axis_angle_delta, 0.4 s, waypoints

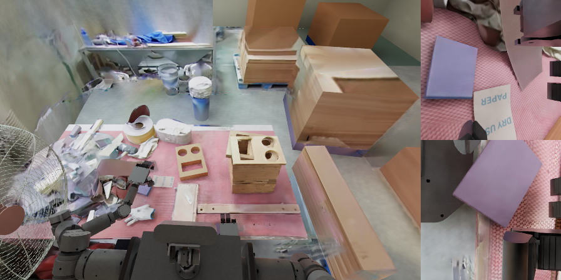R 251 -131 36, 10 15 -98, -88 47 -2, 101, tips -60 -38 150, -92 -154 147, -66 -171 144, -6 -90 64. L 549 363 108, 12 -11 -99, 93 35 8, 95, tips -60 62 142, -81 168 130, -59 194 128, -11 105 32. Camera -100 -66 1216, 67 3 -74, 5 -100 1

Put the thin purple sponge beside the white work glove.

right position: 0.0 0.0 2.6; rotation: 0.97 0.22 -0.07 0.1; gripper: 10.6; ring: 0.0 0.0 0.0
left position: 0.0 0.0 0.0; rotation: 0.33 -0.65 0.69 0.1; gripper: 9.9; thumb: 0.0 0.1 0.0; index: 0.0 0.0 0.0; middle: 0.0 0.0 0.0; ring: 0.0 0.0 0.1
